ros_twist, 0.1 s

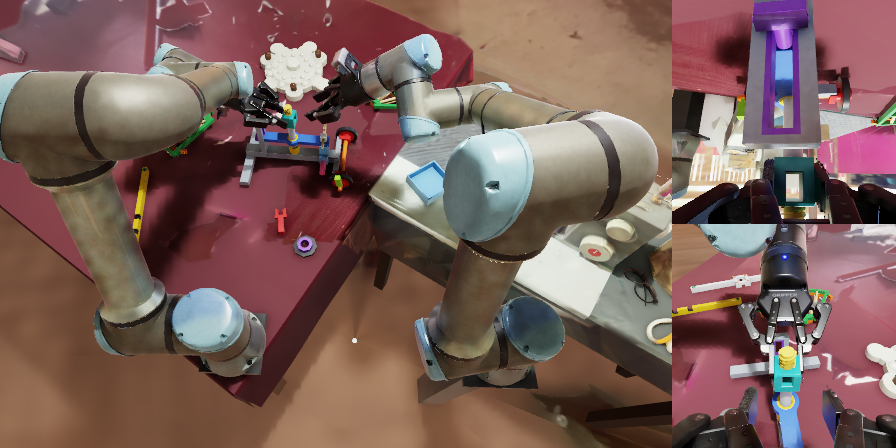R 516 127 231, 18 75 -64, 97 -23 0, 56. L 534 208 173, -18 -89 -42, 98 -20 0, 33. Camera -198 44 975, 47 3 -88, 3 -100 -1

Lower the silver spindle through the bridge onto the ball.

right_twist: {linear: {x: 0.000, y: 0.000, z: 0.000}, angular: {x: 0.00, y: 0.00, z: 0.00}}
right_gripper: {position: 0.056}
left_twist: {linear: {x: -0.001, y: 0.000, z: -0.011}, angular: {x: 0.00, y: 0.00, z: 0.00}}
left_gripper: {position: 0.047}
